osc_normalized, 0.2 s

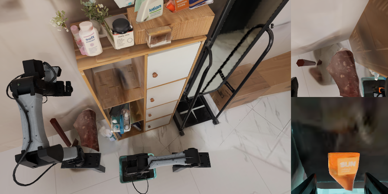R -20 -32 110, 1 -11 -99, 99 11 0, 55. L 280 359 864, 48 2 -88, 3 -100 0, 98. Camera -138 -42 1548, 48 -1 -88, -1 -100 1

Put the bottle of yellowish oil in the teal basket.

[0.039, 0.030, 0.280, 0.162, 0.031, 0.040, -0.14, 0.000, 0.000, 0.000, 0.000, 0.000, 0.000, -1.00]
